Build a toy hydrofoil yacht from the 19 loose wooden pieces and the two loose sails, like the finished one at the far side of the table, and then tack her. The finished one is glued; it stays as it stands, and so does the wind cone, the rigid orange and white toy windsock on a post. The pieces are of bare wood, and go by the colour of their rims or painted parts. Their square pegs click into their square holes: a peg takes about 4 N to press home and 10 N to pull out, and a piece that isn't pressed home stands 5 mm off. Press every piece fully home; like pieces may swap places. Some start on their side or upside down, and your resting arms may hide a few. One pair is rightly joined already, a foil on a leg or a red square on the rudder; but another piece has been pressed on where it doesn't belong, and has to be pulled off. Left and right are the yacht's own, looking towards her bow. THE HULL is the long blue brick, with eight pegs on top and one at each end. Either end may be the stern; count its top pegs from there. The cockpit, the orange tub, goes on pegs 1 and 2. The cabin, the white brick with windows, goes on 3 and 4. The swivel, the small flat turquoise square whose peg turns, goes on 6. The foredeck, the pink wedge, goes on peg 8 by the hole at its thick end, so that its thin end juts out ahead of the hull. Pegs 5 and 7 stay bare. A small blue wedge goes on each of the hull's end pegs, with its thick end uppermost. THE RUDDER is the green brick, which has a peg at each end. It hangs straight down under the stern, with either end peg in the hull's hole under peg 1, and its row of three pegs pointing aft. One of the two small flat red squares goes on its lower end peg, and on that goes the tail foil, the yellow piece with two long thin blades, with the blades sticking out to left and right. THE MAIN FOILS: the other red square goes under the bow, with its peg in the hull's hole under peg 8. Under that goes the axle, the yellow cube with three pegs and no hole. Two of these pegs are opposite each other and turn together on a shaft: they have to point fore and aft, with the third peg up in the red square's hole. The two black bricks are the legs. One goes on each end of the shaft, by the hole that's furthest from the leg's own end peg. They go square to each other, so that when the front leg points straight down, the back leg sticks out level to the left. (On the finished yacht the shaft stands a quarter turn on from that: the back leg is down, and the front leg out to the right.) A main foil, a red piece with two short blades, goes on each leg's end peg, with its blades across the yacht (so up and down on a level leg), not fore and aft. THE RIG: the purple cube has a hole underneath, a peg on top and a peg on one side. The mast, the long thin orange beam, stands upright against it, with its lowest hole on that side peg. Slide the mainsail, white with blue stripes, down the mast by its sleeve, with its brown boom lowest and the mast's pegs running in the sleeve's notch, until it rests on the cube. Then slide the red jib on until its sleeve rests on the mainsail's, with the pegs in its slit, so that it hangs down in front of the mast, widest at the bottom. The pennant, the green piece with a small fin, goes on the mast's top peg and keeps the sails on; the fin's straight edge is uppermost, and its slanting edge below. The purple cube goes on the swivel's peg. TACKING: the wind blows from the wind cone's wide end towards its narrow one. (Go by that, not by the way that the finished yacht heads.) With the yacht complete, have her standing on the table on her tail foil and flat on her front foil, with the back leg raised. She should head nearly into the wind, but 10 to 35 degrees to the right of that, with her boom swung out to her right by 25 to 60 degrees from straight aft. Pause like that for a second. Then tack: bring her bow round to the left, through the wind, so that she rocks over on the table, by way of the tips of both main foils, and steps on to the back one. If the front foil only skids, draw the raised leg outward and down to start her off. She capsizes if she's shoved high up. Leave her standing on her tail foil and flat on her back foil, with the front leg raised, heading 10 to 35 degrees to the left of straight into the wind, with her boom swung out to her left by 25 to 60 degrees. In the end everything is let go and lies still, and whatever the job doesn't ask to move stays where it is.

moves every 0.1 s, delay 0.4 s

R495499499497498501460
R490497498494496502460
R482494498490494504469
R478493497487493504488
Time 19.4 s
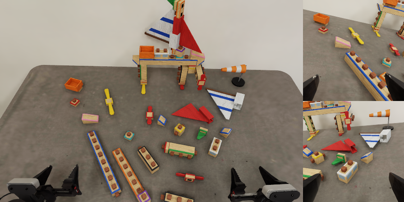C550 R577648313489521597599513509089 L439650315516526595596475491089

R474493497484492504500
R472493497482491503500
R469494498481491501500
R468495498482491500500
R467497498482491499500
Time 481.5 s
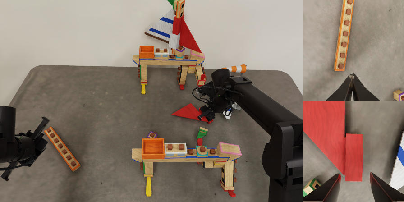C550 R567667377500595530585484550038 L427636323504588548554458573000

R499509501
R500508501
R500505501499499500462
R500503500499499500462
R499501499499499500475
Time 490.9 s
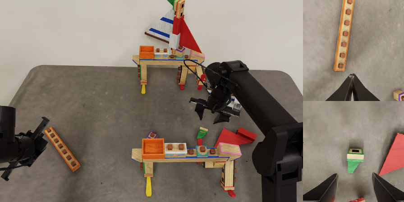C550 R558657361497600501593504463044 L427636323504588548554458573000

R500504502
R501503502
R501503501
R501503501
R501503501
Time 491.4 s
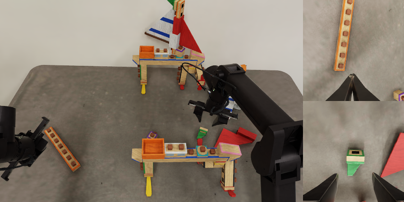C550 R558660361497600501593503463044 L427636323504588548554458573000

R501503501
R501502501
hold
hold
hold
hold
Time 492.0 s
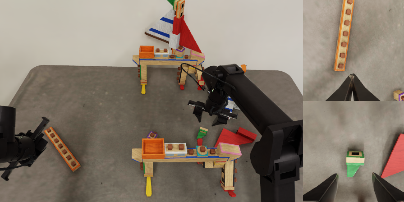C550 R558661361499600501593502463044 L427636323504588548554458573000

R500507500500502500500
R500515500500504500500
R500519501501504500500
R500517502501503500500
R499512503
R499510502
R500511501
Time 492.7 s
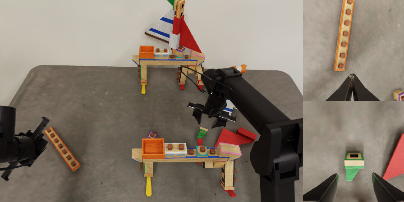C550 R558666361499600500591501459044 L427636323504588548554458573000

R500510500
R500508501
R500508501
R500508500
R500508500
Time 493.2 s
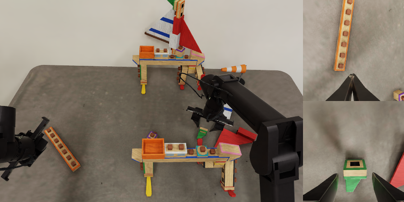C550 R558671361499600501591501458044 L427636323504588548554458573000

R500505500501501500460
R500502500501501500460
R500499500500500500469
R500499501500500500469
R500499500500500500469
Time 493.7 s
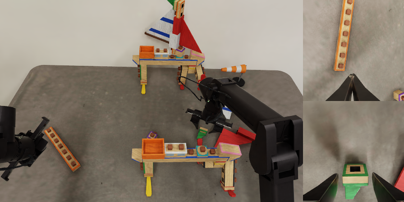C550 R558675361499600501591501458031 L427636323504588548554458573000

hold
hold
hold
hold
hold
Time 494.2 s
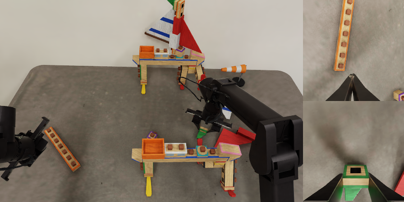C550 R558674362499600501590501457031 L427636323504588548554458573000

R499489500 L506500509503502500519
R499479500 L511501518505505500519
R487475503502500505490 L518501528508507500515
R475476505503499509490 L522500532510508499500
R472480506503499510490 L520499527509507499500
R469482505503499511490 L522498525509507498500
R468484505502499512490 L526498526510508498500
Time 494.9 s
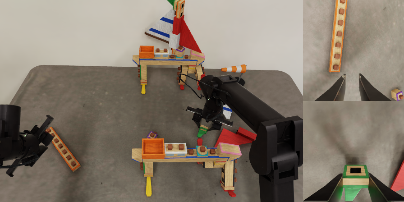C550 R556668363497600503590504458031 L432637330507585553559454566019

R463483505503498514490 L530499528511509498500
R475490503502498510490 L520498519507506498500
R475488502502498509490 L522497517507506498500
R471483504502498511490 L528498518508507497500
R463479503503497514490 L535496522511509497500
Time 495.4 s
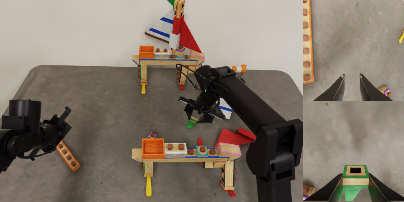C550 R543660365481598508589520460031 L443637340516577561565445552019

R464482500501497514490 L536496521511509496500
R468482500501497513490 L537496518511509496500
R469481500502497512490 L538495516510509496500
R471483498501497511490 L539495514510509495500
R473484498501497511490 L540495511510510495500
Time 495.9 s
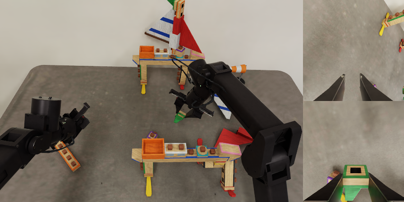C550 R530653367466593511586536464031 L456638348526569567569438537019

R476485499501497510490 L540495510510509495500
R478485499501497509490 L541494507510509495500
R478485498501496509490 L541494505509509494500
R482489497501497508490 L533494503508507495500
R485491497500497507490 L530495501507507495500
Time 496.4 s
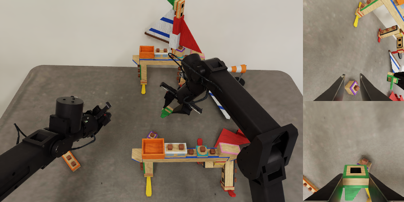C550 R517644366450586511581550469031 L476637353542556571568429515019

R487490498501498506490 L529495500506507495500
R488490499501498505490 L526496499505506496500
R492494499501498503490 L522496499505505496500
R495496500501499503490 L518497499504504497500
R498500500 L516498499503503497500
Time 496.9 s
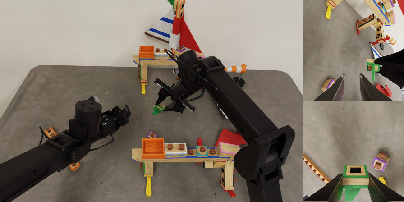C550 R511640365443581510577557472031 L489636354553546571565424501019

R498498500 L513499499503503498500
R497494501 L509499500502502498500
R497494501 L508500501
R498496501 L509500502501502499500
R499498501 L509500503
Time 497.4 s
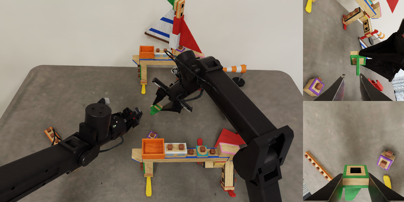C550 R510640365442581509576558472031 L497635353559540570561421493019

L510499504
L508498503
L504498502
L502497501
L501498501
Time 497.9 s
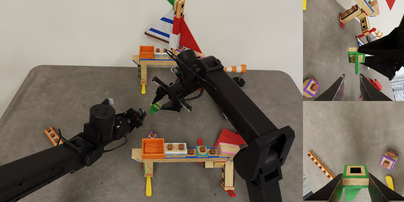C550 R509639365440580510575560473031 L500636353561539569560421491019

L501498501
L501498501
L501498501
hold
hold
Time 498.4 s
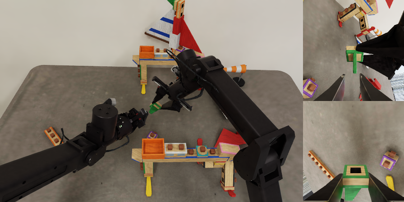C550 R509639365440579510575560473031 L501636353561538569560421491019

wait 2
L506503506502501499500
L510505512
L508504509
L507501507
L508502508
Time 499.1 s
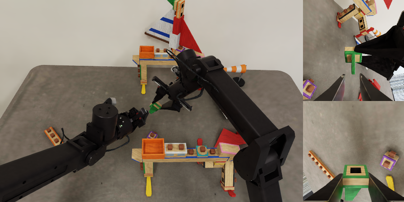C550 R509639365440579510575560473031 L502636355562537569560420490019

L507504508
L505504506
L504502504
L504502504
L504502505
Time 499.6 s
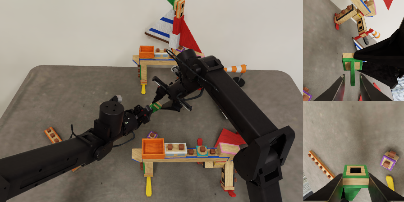C550 R509639365440579510575560473031 L506638359562536569559420489019

L504503505
L504503504
L502502502501500500481
L500501501501500500481
L500501500500500500492
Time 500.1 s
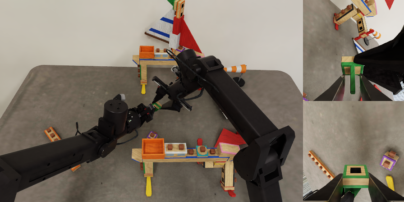C550 R509639365440579510575560473031 L508639361562536570559420489019

L500501500
hold
hold
hold
hold
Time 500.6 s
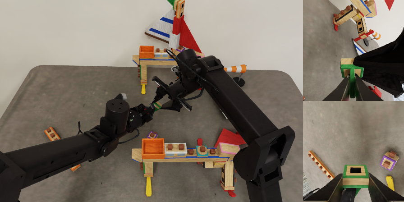C550 R509639365440579510575560473031 L508639362562536570559420489005

hold
hold
hold
R500500499500500500515
R500500499500500500515
R500500500500500500513
R500498500
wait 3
R507490500 L499505503497500500496
R514482500 L498509507493499500496
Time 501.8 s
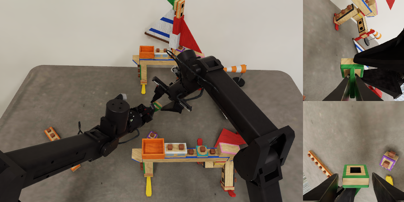C550 R509639365440580510575560473044 L508639362562536570559420489005

R525478501502503499500 L496516509488498501496
R531482500503505498500 L494520509485497501496
R529484500504505498500 L494518507486497501496
R530483500506506498500 L493517506486497500496
R532484499506507498500 L493517506486497500496
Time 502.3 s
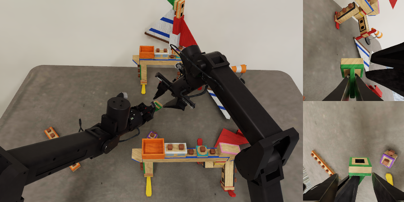C550 R513633365440579512574561472044 L508641364561541568560420494006

R536483499507508497500 L492519507485496500496
R523489501505505498500 L494514504489497501496
R523491498505506498500 L493513503489497500496
R529492494505507498500 L492513503488497500496
R537485493507509497500 L490516504485496500496
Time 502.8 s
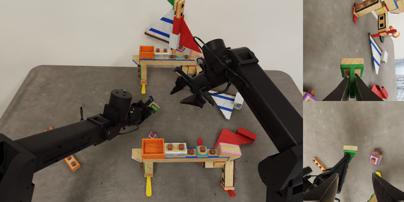C550 R529624364444579525573561469044 L506649368558556559561422514006

R525489498506506498500 L492513502489496500496
R523494494505506497500 L492512500489496500496
R528497489506508497500 L492512501488496500496
R536492486508510497500 L489514502485495500496
R525492494506507498500 L491512500489496501496
